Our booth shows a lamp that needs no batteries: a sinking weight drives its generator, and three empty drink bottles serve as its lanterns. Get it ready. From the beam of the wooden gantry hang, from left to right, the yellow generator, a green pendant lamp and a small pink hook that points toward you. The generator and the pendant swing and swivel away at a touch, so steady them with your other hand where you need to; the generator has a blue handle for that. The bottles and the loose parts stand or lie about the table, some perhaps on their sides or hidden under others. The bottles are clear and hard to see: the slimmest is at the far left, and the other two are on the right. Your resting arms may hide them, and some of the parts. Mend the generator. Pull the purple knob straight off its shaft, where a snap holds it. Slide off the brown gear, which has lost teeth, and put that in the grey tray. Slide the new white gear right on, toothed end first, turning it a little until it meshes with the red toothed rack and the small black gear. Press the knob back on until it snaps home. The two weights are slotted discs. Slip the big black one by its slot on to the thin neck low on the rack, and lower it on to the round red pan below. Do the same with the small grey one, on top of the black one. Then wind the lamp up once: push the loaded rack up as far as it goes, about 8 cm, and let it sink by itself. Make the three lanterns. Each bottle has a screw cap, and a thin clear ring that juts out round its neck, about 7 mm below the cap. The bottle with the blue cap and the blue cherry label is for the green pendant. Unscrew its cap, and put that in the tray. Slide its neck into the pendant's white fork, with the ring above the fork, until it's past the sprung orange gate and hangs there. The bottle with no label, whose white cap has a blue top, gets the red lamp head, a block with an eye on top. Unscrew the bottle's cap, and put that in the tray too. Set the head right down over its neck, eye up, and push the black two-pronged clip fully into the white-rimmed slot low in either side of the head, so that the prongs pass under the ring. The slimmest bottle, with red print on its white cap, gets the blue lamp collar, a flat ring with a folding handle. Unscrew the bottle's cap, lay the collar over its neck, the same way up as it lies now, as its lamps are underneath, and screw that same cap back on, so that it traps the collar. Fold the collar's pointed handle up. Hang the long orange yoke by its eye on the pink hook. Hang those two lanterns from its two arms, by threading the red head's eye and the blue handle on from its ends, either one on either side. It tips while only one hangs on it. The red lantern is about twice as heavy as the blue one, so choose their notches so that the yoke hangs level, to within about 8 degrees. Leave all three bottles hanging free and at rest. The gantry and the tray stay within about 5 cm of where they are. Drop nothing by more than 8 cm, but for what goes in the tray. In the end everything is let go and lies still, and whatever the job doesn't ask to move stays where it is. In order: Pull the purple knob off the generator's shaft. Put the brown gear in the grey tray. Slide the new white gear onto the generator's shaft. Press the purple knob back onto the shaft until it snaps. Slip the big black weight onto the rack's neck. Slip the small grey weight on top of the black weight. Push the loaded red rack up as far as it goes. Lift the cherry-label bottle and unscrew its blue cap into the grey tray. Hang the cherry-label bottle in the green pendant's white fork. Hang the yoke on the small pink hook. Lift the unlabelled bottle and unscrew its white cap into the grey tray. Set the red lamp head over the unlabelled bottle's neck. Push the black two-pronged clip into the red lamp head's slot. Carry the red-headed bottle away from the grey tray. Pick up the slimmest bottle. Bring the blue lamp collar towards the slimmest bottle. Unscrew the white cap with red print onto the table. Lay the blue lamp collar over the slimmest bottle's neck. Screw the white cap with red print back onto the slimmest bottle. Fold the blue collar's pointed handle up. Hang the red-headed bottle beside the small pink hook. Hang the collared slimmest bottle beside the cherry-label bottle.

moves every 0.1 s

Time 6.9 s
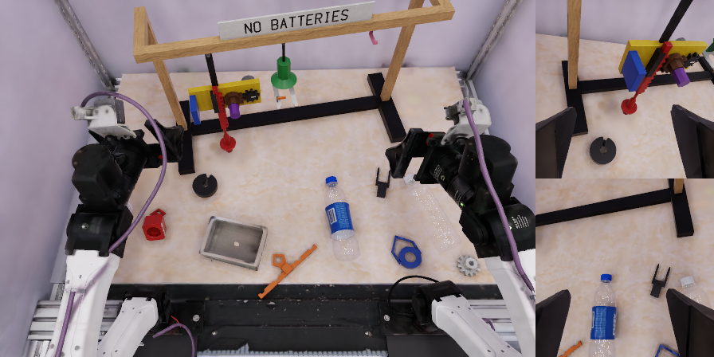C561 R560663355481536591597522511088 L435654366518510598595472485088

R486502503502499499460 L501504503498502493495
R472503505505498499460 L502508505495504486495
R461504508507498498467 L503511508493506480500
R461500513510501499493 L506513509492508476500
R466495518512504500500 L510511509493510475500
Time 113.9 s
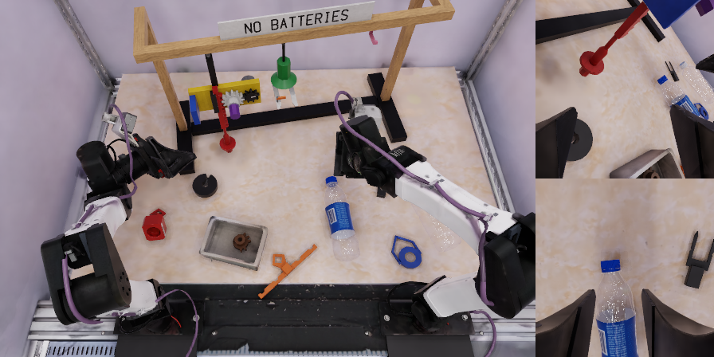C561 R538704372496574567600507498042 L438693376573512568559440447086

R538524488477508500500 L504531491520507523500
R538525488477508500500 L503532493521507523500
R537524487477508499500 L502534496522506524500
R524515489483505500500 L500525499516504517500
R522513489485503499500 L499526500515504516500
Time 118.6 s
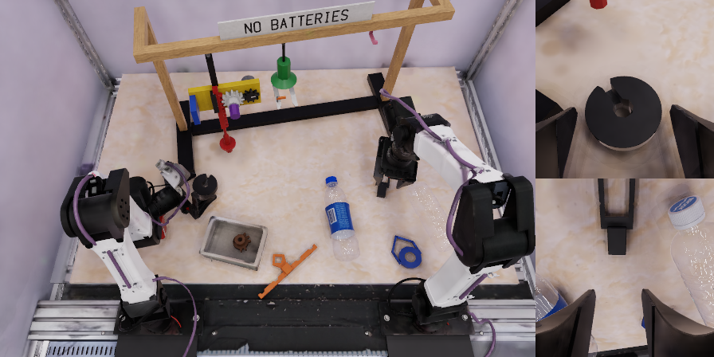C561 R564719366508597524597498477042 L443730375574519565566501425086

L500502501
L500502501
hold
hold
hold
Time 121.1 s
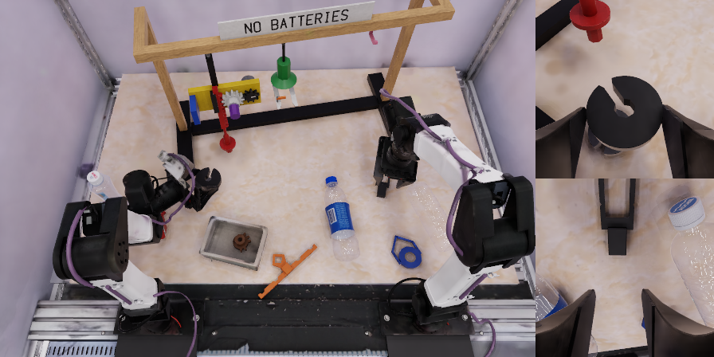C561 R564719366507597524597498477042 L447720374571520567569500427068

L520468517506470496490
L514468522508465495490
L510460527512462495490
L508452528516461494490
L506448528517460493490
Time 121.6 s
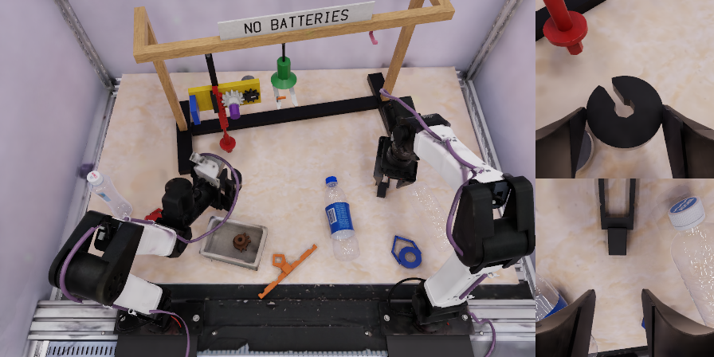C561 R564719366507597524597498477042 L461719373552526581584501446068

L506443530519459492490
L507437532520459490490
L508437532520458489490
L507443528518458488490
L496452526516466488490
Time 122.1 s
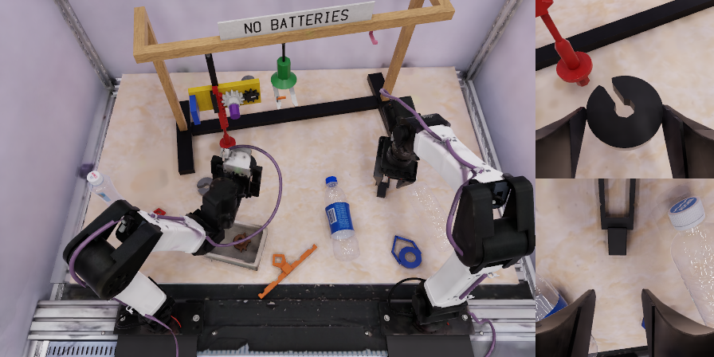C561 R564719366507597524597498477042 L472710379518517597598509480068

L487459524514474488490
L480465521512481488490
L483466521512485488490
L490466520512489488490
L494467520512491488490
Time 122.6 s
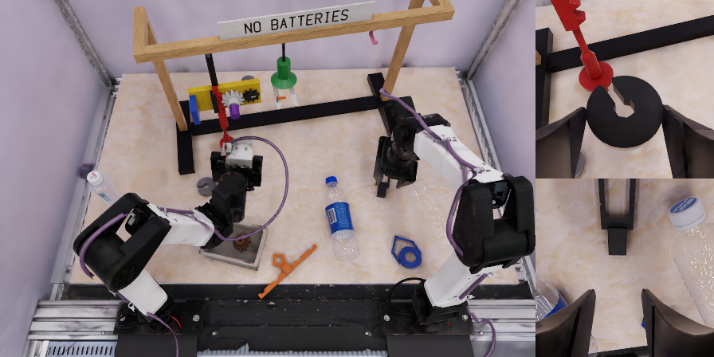C561 R564719366507597524597498477042 L468708383504514599599510495068

L495467519512492488490
L495467518512492488490
L497467515512493488490
L498467512512494488490
L499468511512494489490
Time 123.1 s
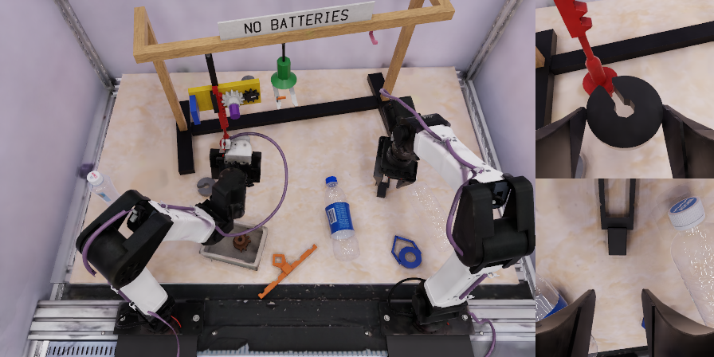C561 R564719366507597524597498477042 L468708385502514599599510497068

L498468511512494489490
L498468511512494489490
L499469510511495489490
L500473508511497490490
L501478505509498492490
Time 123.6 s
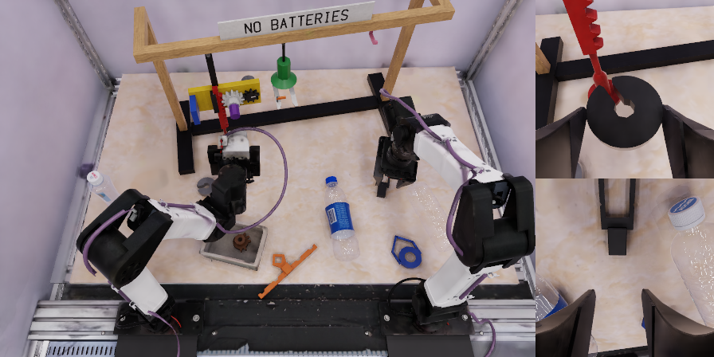C561 R564719366507597524597498477042 L467703387497509600600505502068

L502483503507500494490
L502488502505500495490
L502492501503501497490
L502495501
L502498500
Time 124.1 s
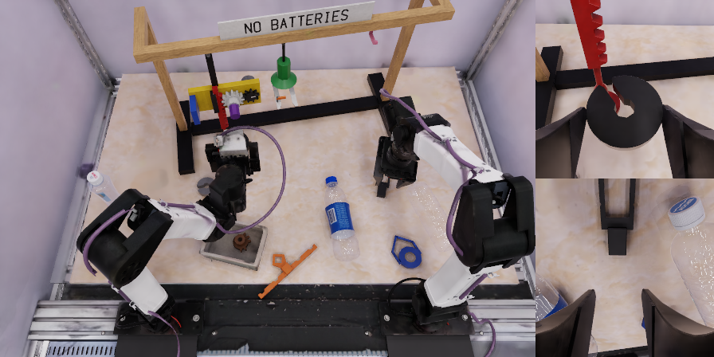C561 R564719366507597524597498477042 L467700388497504600600500503068

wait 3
L498499502
L495498505
L492498508
L493498509
L494499509
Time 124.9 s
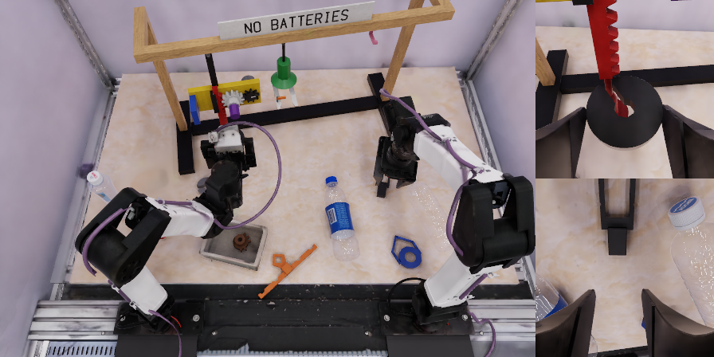C561 R564719366507597524597498477042 L464699390495503600600499505068

L496501509
L496502510499502501490
L496504510499502502490
L498504507499502502490
L499504507498503502490
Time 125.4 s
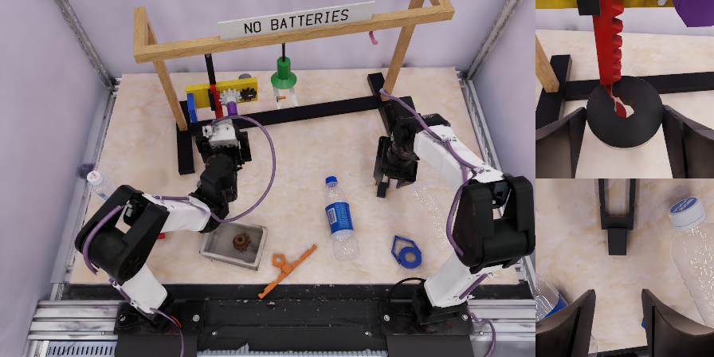C561 R564718366507597524597498477042 L461698394495503600600498505068

L499503506499503502490
L499503507499502502490
L497504507498502502490
L498504508
L497504507498502502490
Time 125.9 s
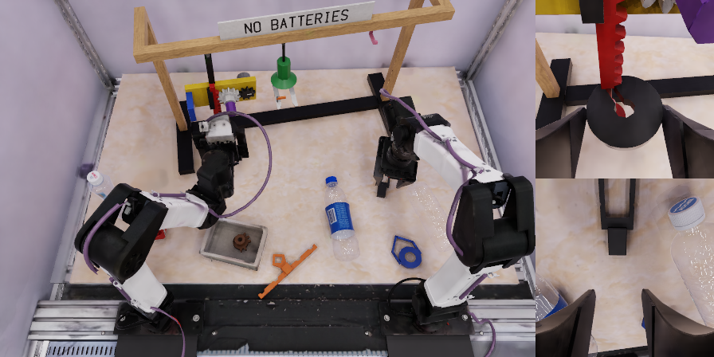C561 R564718366507597524597498477042 L459698396495502600600498505068

L499505505498502502490
L501505503499502502490
L503506501498502502490
L503505501
L502505501
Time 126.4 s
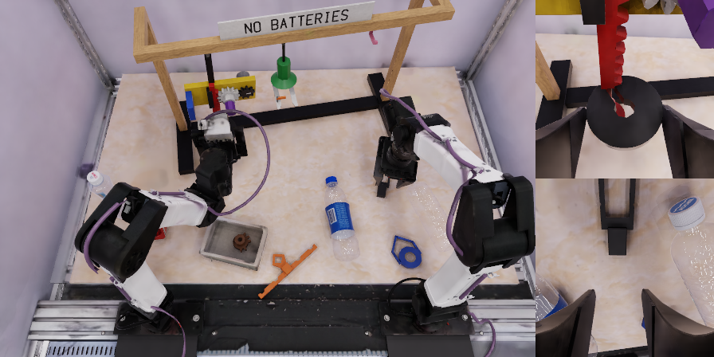C561 R564718366507597524597498477042 L459698397496503600600498504068

L502505501
L501505500
L501505500
L500505499
L499504499
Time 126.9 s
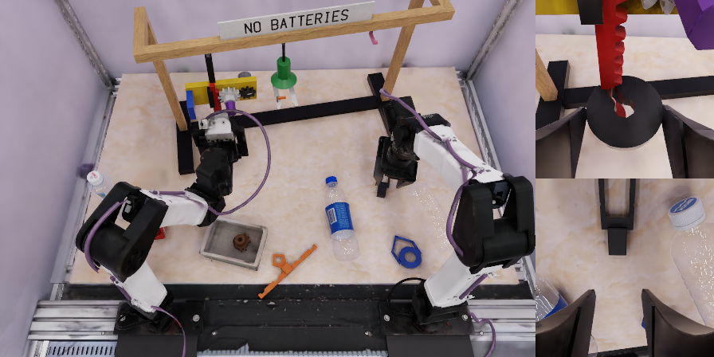C561 R564718366507597524597498477042 L460698398497503600600498503068

L499504499
L499504499
L499502500
L499502500
hold
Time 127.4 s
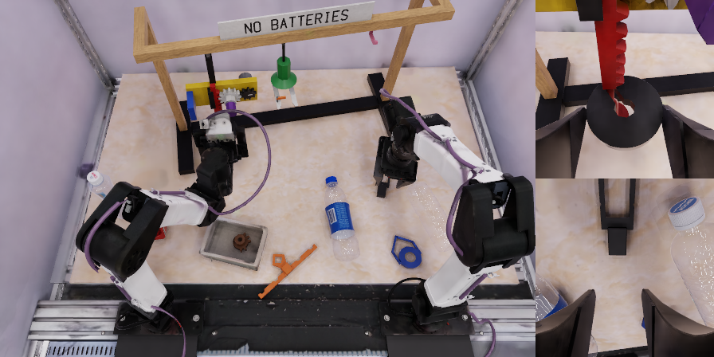C561 R564718366507597524597498477042 L460699397497505600600499503068

hold
L499498500
L499497500
L500498500
L500498500
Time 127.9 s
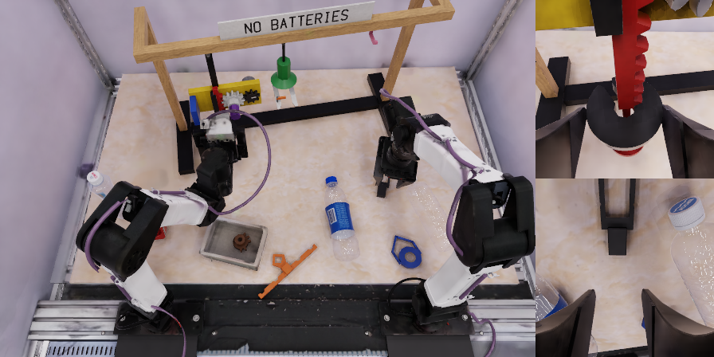C561 R564718366507597524597498477042 L460699397497505600600500503068

L500498500
L500498500
L500498500
L500498500
L500498500
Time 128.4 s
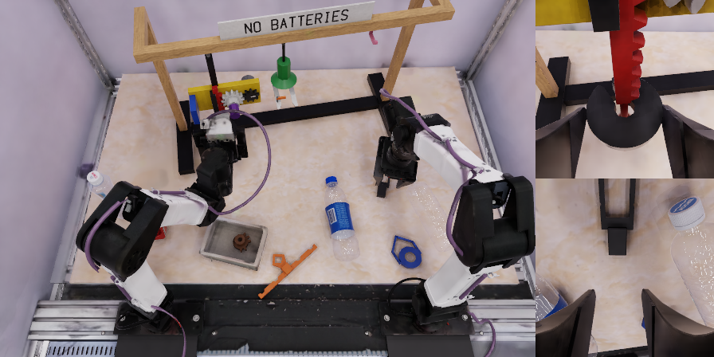C561 R564718366507597524597498477042 L460699397497505600600500503068

L501498500
L500498500
L500498500
hold
hold
hold
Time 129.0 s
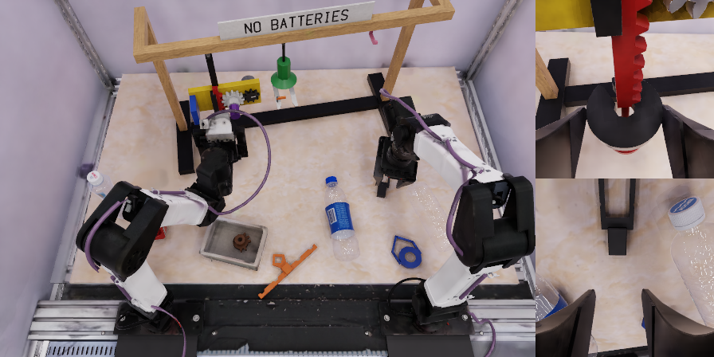C561 R564718366507597524597498477042 L460699398497504600600499503068

hold
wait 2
L500503499500500500509
L500506499
L500508500
L500512499
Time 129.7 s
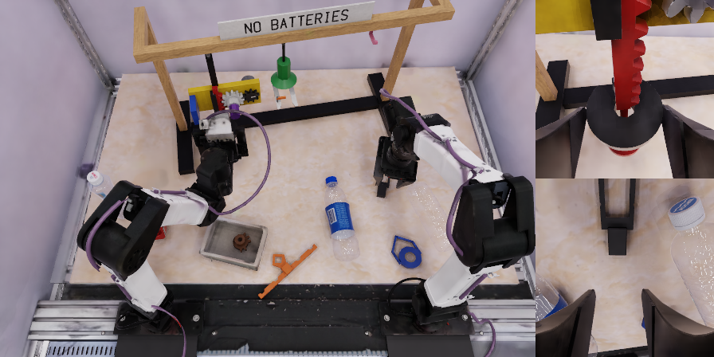C561 R564718366507597524597498477042 L460699398497503600600499503068

L499515499
L499514498
L498515497
L498516497
L498515497
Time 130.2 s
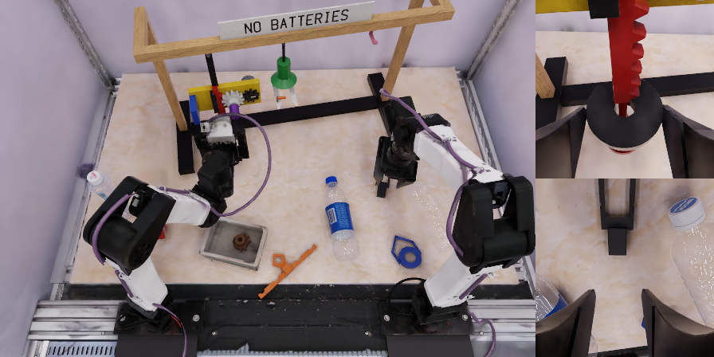C561 R564718366507597524597498477042 L460702398497503600600498503068

L498516498
L498516498
L498515497
L497516497
L497516497
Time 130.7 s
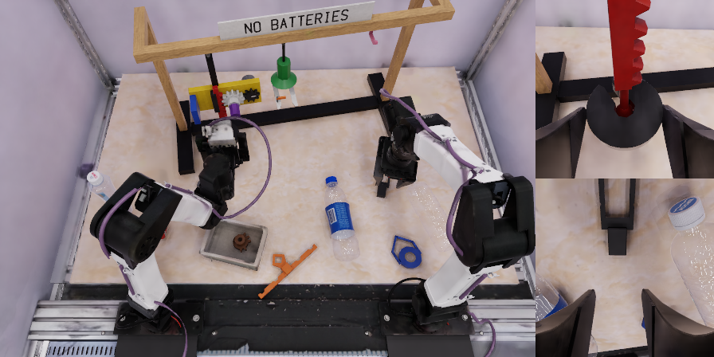C561 R564718366507597524597498477042 L460705398497503600600499503068

L498514497
L498515497
L497519497
L497520496497500502500
L497523496496500502500
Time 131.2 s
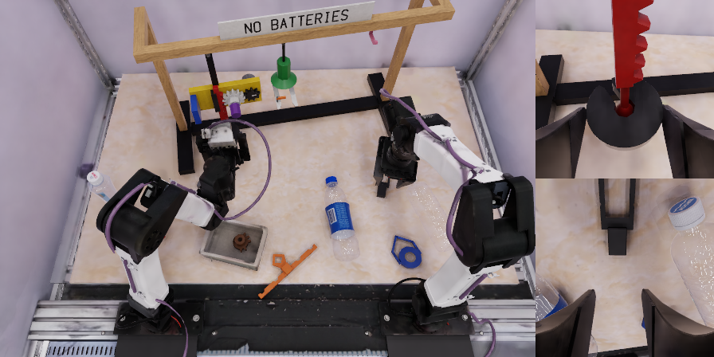C561 R564718366507597524597498477042 L460705399497499600600496503068

L496526495495500503500
L496527495494500503500
L496527494493500504500
L496527494492500505500
L496527494492500505500
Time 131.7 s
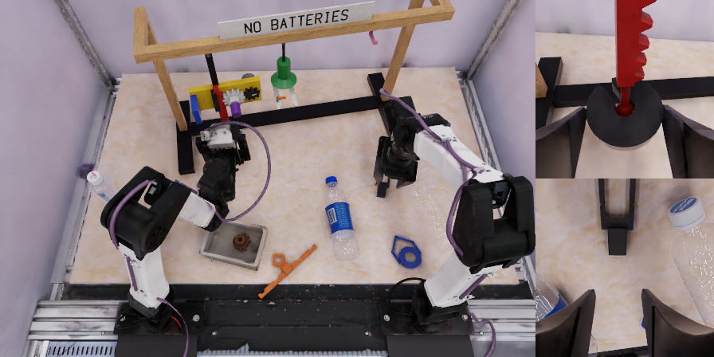C561 R564718366507597524597498477042 L460705399497497600600495503068

L496527494492500505500
L496527494492500505500
L496527494491500505500
L497525495491500505500
L499510498496500502500
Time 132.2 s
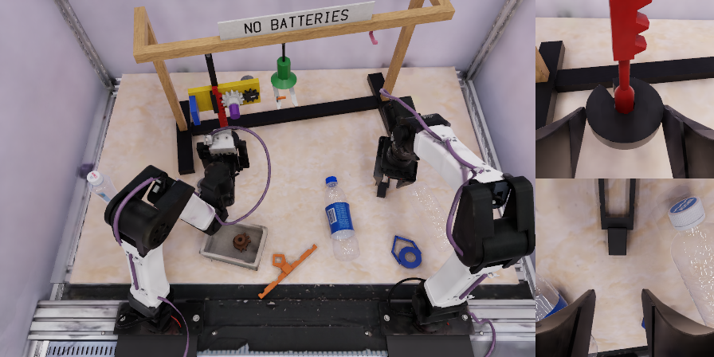C561 R564718366507597524597498477042 L459712397497503600600499503068

hold
hold
hold
hold
L500500500500500500516
L500500500500500500516
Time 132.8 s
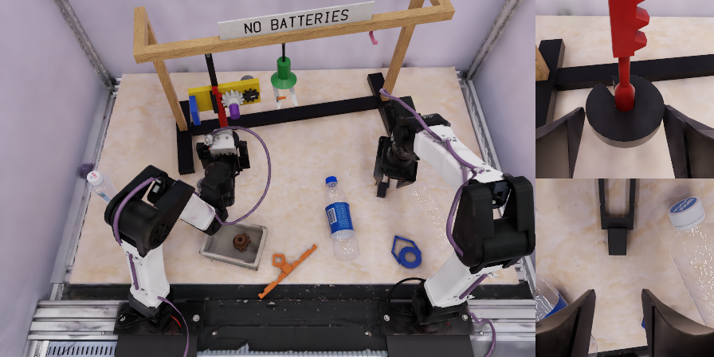C561 R564718366507597524597498477042 L459712397497504600600500503071

L500498500501500499513
L501493501503500498500
L501491501504500498500
L501491501504500498500
L501491501504500498500
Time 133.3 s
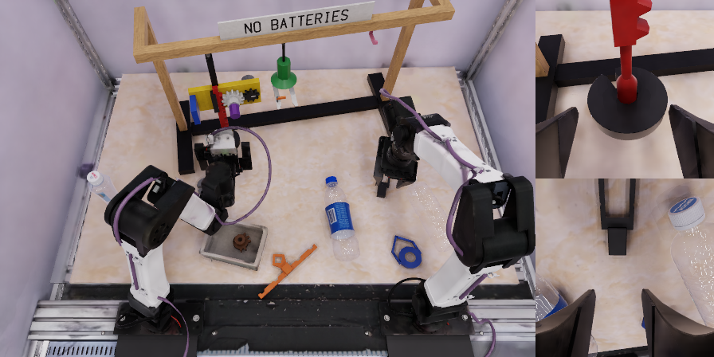C561 R564718366507597524597498477042 L459713397497505600600501503084

L501492501503500498500
L501494501
L500497500
L500497500
hold
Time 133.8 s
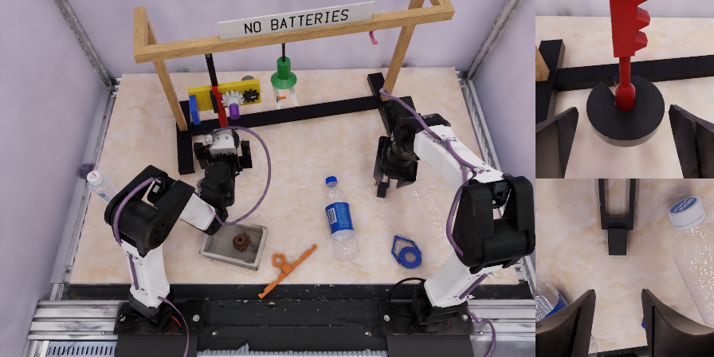C561 R564718366507597524597498477042 L459712397497503600600499503084

hold
hold
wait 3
R485499499504495502536 L500498488
R470498499509489504536 L501497476
R469498499509489504526 L501496475
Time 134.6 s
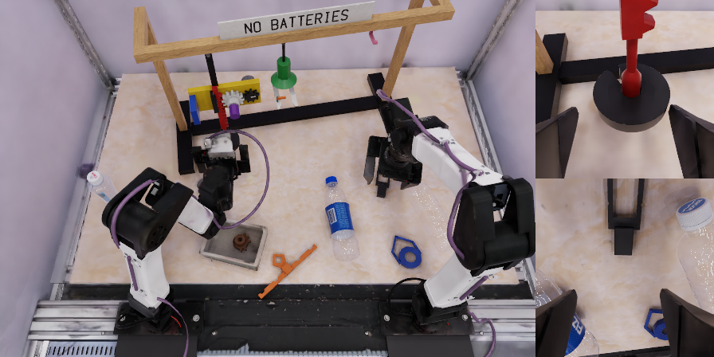C561 R560718366506596527598500481077 L458713393497505600600501503084

R461497499511486506500 L504490473
R458496502512486507500 L504487472
R464499501510487506500 L501490475
R459498502511486506500 L496484476501500503500
R457498504513485507500 L491480479500501507500
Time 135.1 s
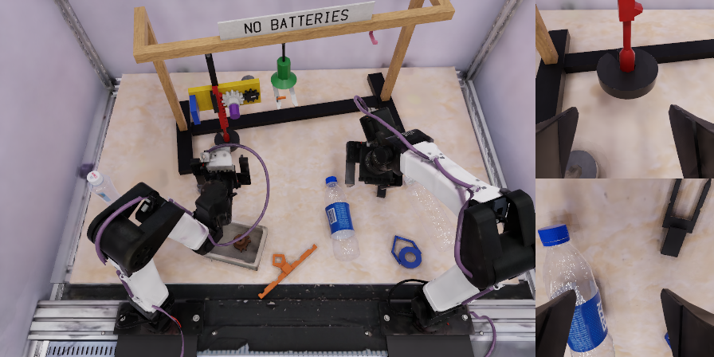C561 R549717365497592538600506495077 L459710384499504600600500501084

R461499503511486506500 L490483482499502509500
R457499503512485507500 L489485485497503513500
R455497507513485507500 L489492489494505518500
R459498506513486507500 L489500491492504519500
R455497506513485507500 L489497491491506519500
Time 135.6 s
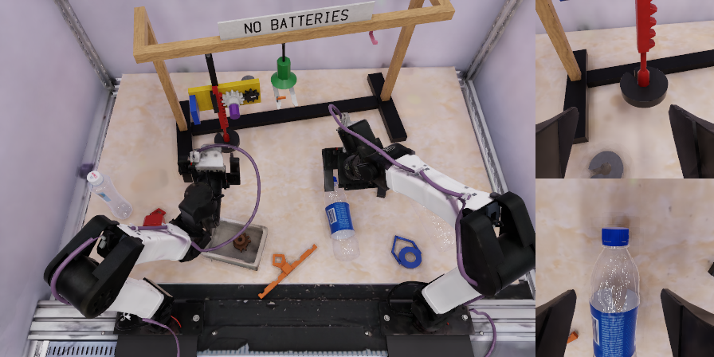C561 R533718366483586548598512514077 L454697379500500600600509500084

R454497507514484508500 L487499491490506520500
R456496508513485507500 L489501492490506520500
R453498507513484507500 L489498492491507520500
R451500508513484507500 L490498493490507521500
R454504507512485506500 L491497494491507519500
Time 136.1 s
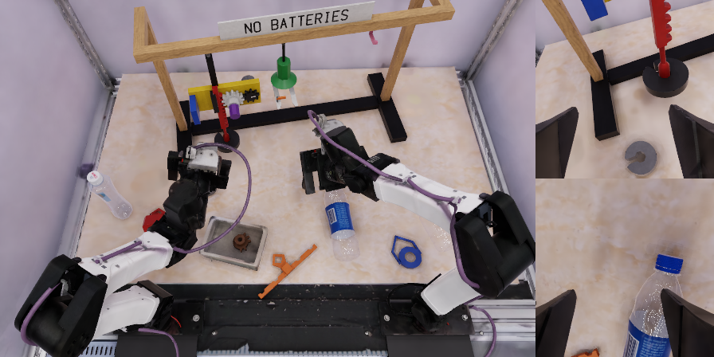C561 R517715368468576557594516531077 L447693375504506600596526495084

R452508506512485506500 L491490495492507519500
R450507505512484507500 L492487495493508519500
R453504505512485507500 L493489496493508518500
R450503505513484507500 L492488495493508518500
R449502504514484507500 L491487494492508518500
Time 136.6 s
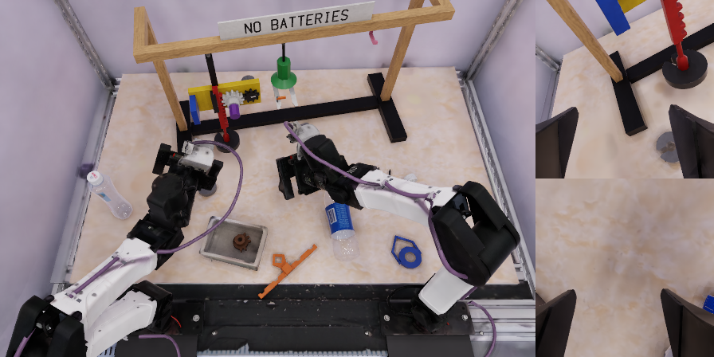C561 R502717369455567559587516547077 L442686373508511599590542489084

R452502504513485507500 L492489494492507517500
R450502503513484508500 L491486493493508517500
R448499504514483509500 L491486493493508518500
R451497504514484509500 L491489494493508517500
R447496504515483509500 L491485493493508517500
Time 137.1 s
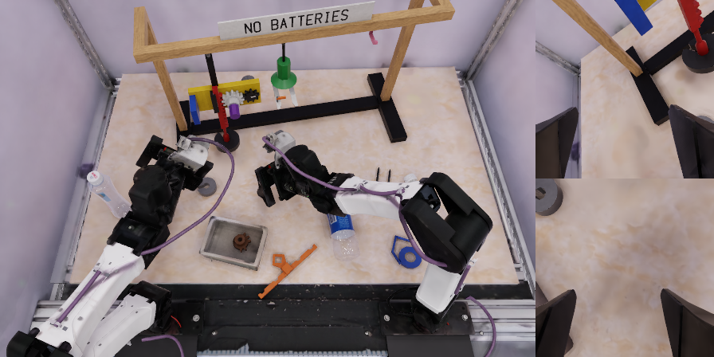C561 R489721369443558558578515561077 L436680371510516598582555483084

R443491506517483511500 L490484492493508518500
R447488508516484511500 L492486493493508516500
R445487508517483512500 L491484492493508517500
R444487508518482513500 L490484492493509518500
R450487507517485512500 L492487493493508515500
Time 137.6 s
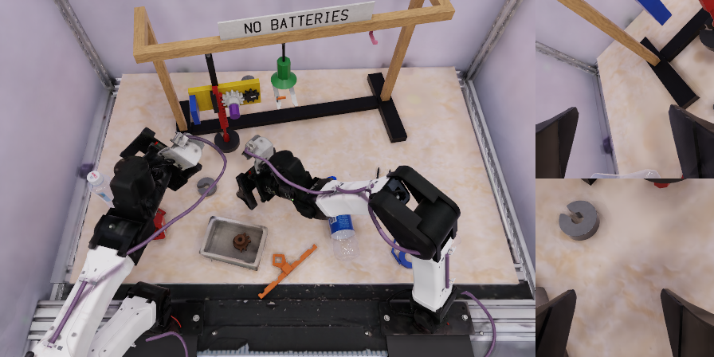C561 R472723372429545554565511575077 L430672368512523597569568475084

R450490505517484512500 L491485492494508515500
R453489503516484512500 L493487492494508515500
R453487505516484512500 L493487492494508515500
R463487503513487510500 L496490494495507511500
R468487501512489509500 L498492495495507509500
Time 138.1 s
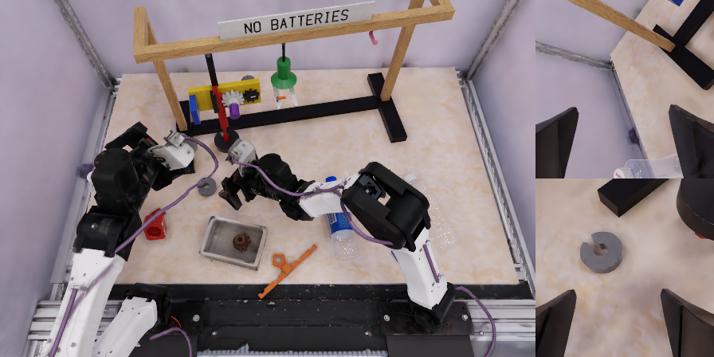C561 R460725374419533549554507584077 L426666366513528595557576470084

R471487500511490509500 L499493496496506508500
R471489500511490509500 L498492496496506508500
R474493499510490507500 L499491497497505507500
R477494498509491506500 L499492498497505506500
R478492498509492506500 L500493499497505505500
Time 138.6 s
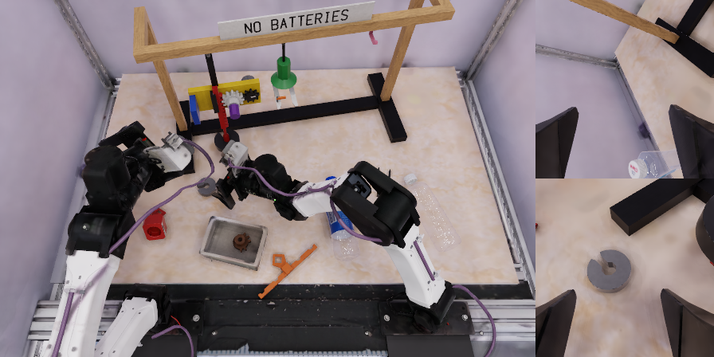C561 R454725375415526545548504588077 L424664364513531594550580466084

R478491498508492506500 L500494499497504505500
R478492497508492506500 L500494500497504505500
R480493497507493505500 L501495500497504504500
R484494496507494505500 L502497501497504503500
R487494496506494504500 L502498502498503502500
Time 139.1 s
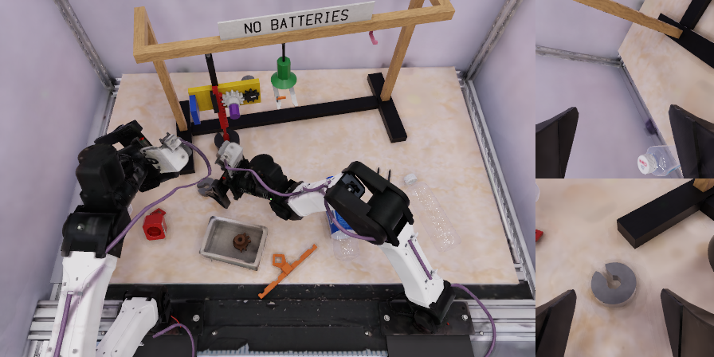C561 R451724375413522543545502590077 L422662363514533593546581465084

R489494496505495504500 L503499502498503501500
R490494497505496503500 L503499502498502501500
R490495497504496503500 L503499502498502500500
R492495498504496503500 L503498502
R494497497502497502500 L503499501
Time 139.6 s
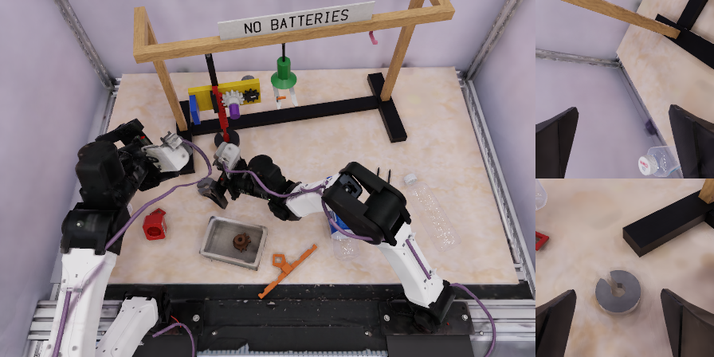C561 R448723375411519541541500591077 L423662364515534593545581463084

R497498499
hold
hold
hold
R501502500
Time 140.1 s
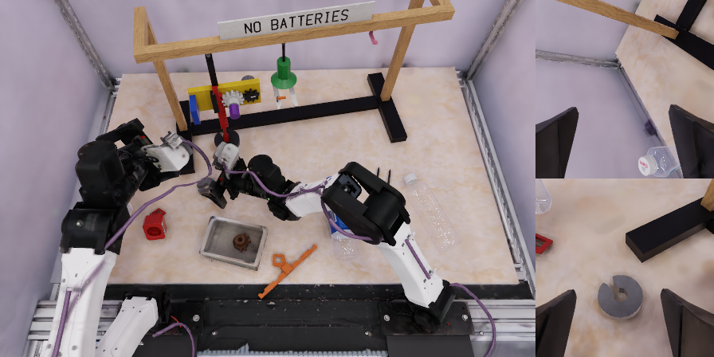C561 R448722375410517540540499592077 L423662364515535592545581462084

R501503500
R501502500
R501502500
R501502500
R501502500
R501502500
R501502500
R501502500
R501502500
R501502500
R501502500
R501502500
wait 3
R497510501
R494518503
R492521504
R491517504
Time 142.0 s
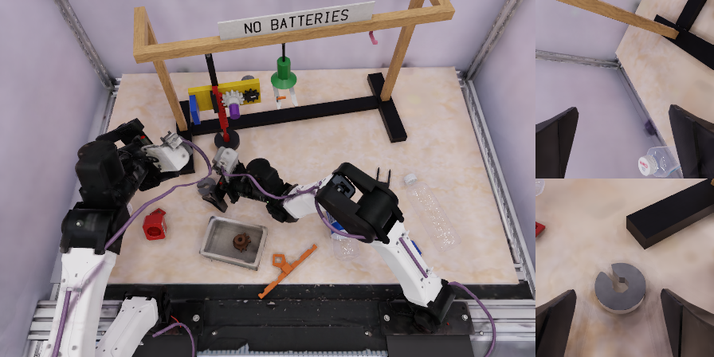C561 R447730375411522539540500592077 L423662364515535593545581462084

R490506505503500503500
R489497506504500505500
R490493506504501505500
R492495505504501505500
R493496505503501504500
